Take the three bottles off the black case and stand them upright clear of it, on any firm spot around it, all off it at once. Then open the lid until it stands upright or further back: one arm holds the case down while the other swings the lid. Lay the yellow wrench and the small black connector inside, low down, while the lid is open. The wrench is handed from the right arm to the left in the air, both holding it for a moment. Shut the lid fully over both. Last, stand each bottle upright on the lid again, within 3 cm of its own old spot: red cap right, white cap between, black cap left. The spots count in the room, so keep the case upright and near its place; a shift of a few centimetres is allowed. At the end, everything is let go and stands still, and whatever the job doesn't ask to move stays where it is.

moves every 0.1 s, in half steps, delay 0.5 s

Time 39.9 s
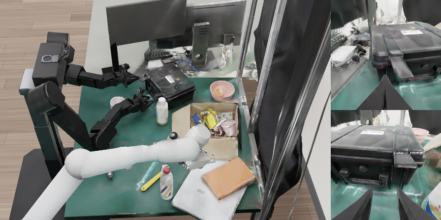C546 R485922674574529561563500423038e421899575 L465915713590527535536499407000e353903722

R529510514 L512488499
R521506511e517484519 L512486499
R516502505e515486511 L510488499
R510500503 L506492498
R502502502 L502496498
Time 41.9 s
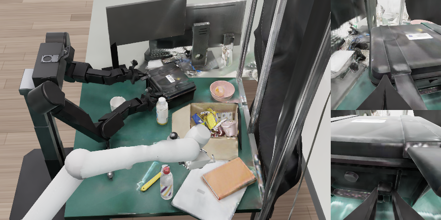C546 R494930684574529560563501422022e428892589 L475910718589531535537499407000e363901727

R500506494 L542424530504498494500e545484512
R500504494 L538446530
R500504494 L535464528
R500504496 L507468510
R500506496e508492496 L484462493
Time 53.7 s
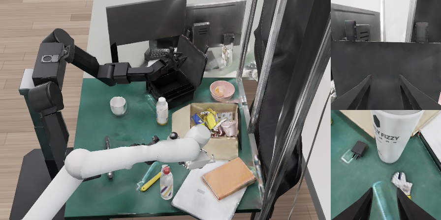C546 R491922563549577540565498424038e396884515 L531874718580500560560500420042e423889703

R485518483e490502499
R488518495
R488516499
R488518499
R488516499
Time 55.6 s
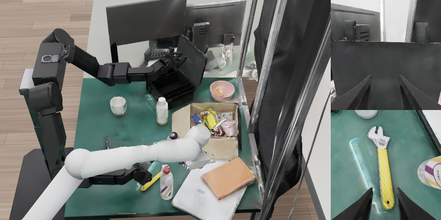C546 R483927541541585534564500423047e389884512 L532875717580500560560500420042e422889703

R521526519 L475486483492514500500
R519520517 L475488483490514501500
R515512515 L473486481492514500505
R513508513 L475486479492514500505
R511502513 L475490479490514501500
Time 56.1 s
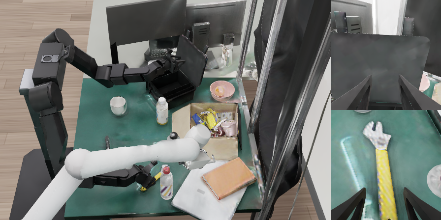C546 R487937544541585534564500423060e392886515 L528875709586509550551494414042e419892703

R509500513 L475488479492514502500
R507498510498498500460 L475486479492514500500
R507498510498498500460 L475488481492514502500
R507498512500498500467 L473490481492514502500
R509498513500498498484 L473488481492512500500
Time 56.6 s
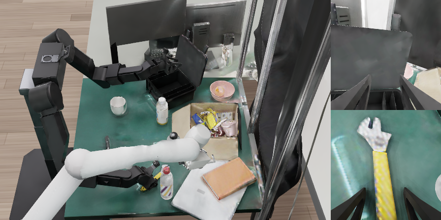C546 R488941545540585534564501423060e395887517 L523875701591517537539486409046e414895705

R507498510500498498485 L473490481490512501500
R504498508500500500486 L475492479490514501500
R501468510502500500486 L477488483492514502505
R499438514 L475490485490512501505
R500444506 L484488501496506500500e486506503
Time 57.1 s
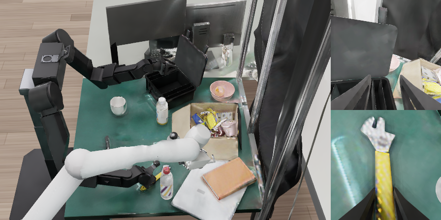C546 R489941546540585534564500423028e395887518 L518874693595522523528478407046e410897706

R491446522512500495490 L484492501496504500500
R470454534520502501490 L484494497494504500500
R464456542520502499490 L483494487492508500500
R463462550522502499490 L483492483492510502500
R463466560528500499490 L483492483492510502500
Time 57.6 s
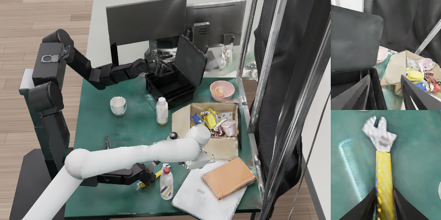C546 R488936549538586534565502424028e394888518 L513874685596527509517471406049e407899706

R465470556526500501490 L483490485492508500500
R473468553528502503490 L481494483490510501500
R481456555534504504490 L477492477488512501500
R493448556538504504490 L475490475488512501500
R499446552538504504490 L476490471488514501500
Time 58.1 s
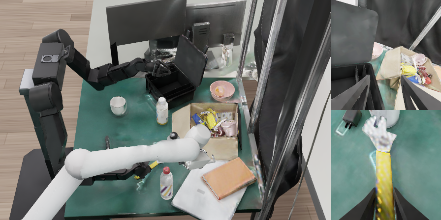C546 R480930560535579550562520424028e389891519 L510873681596529500511466407049e405900706

R504448544536504504490 L478490471488514501505
R506446544538504504490 L475490473488514501505
R508444546538504504490e505508512 L475490473488514501500
R508442546538504504490e505506512 L475492475488512501500
R506442546536502504490 L477492475488512501500
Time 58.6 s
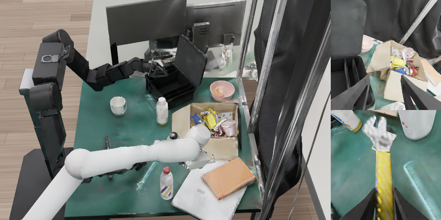C546 R475923575530564570556548432028e385896525 L505873674594532487502458409049e403902705

R505440552538502504490 L475492473488514501500
R505438556540502502490 L475490473488514501500
R507436552538504502490 L477490473488512503500
R510436545538506502490e504516532 L477490473488512503500
R508434544540504502490e502516534 L478490471486514501500
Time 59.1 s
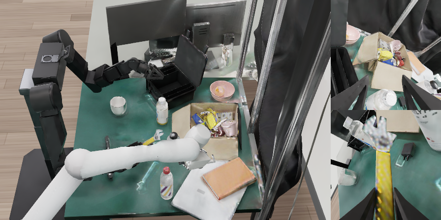C546 R476914586530540587547573450028e385900531 L500873666590533472492449415053e401903704

R502442544536502504490 L475492475488514501505
R503440550538504504490 L475494477488512503505
R501438550540504502490 L477490475488512501500
R499440548540504502490 L477490473488512501500
R500444544540504504490 L477494473488514503500
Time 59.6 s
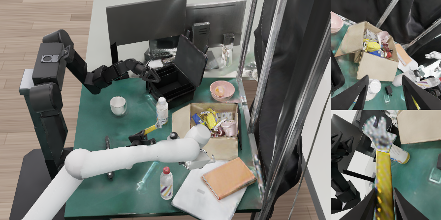C546 R477904599531511594539589476028e386906541 L495871658584532456483440422053e400904702

R498444540540504506490 L477492473486514501500
R500444538540506506490 L477492477488512501500
R498446538540506506490 L475494475488512503500
R495464520524504501490 L485492485492508502500
R495468514520504501490 L489492489494506500500
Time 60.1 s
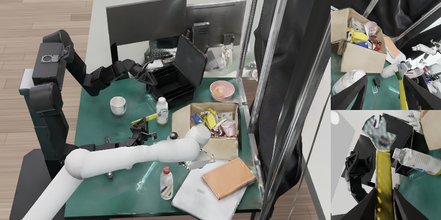C546 R479893614534482592531595507028e386910554 L489871650576530443476431432056e398906699

R499466512522504501490 L487494487492508500500
R497462518526504501490 L485494485492508502500
R495470512518502501490e498500506 L490498493496504502500
R494478504512502501490e501500488 L492494496496502500505
R492486504506500498490 L492494494494502500505
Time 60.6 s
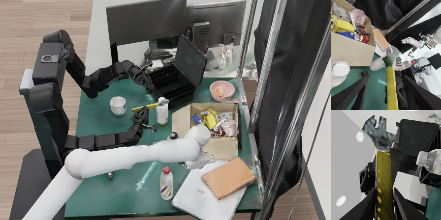C546 R480885624539462584524592531028e385913568 L485870644569527433471426440056e397907696

R494480504512502499490 L490494493494504500500
R494480508512502499490 L492496496
R493482512512500501490e500500502 L494496500498502500500
R494484508512500501490e500500494 L492496496496504500500
R492488508508500498490 L492494496
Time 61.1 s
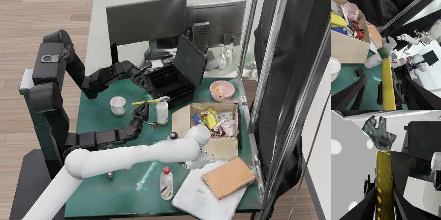C546 R480880628543452576522588543028e385914573 L483870640566525429469423444060e396908695

R496492498506502500490 L496498500
R496496496 L496498502
R496494496 L498498502
R494494496 L498496502
R494496494 L498496502
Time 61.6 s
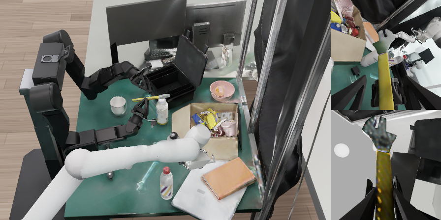C546 R480877631544446571521584551028e385914575 L482870638563524426468421447060e396908694

R494496494 L498496502
R496494496 L498496504
R498492496
R498492496
R498494498
hold
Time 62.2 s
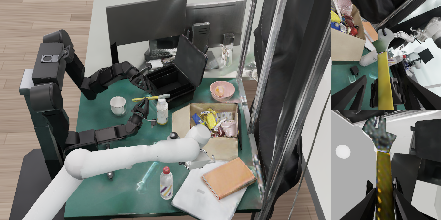C546 R480877631545445571521583551028e385914575 L481870638563523426468421448060e395908694

hold
hold
hold
L515510483498498506500
L526518469497496510500
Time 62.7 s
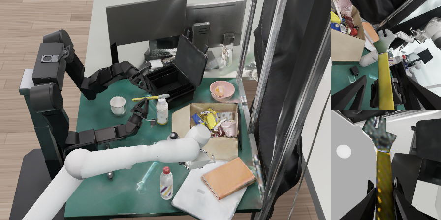C546 R480876631545445570521583552028e385914575 L481869639563523426468421448060e395908693

L522514469500498508500
L524516469
L527508475502498502500
L530508472e530488502
L521500475e530486508
L519502483
L520504493
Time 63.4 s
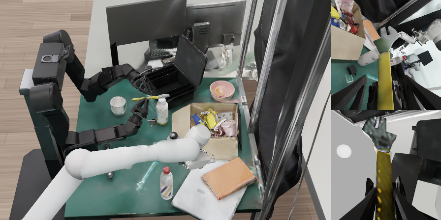C546 R480876631544444570522583552028e385914575 L483872635564524427472419449060e396909690

L523506489
L521502487
L521502487e527486515
L517498487e527486517
L512498493506502500460
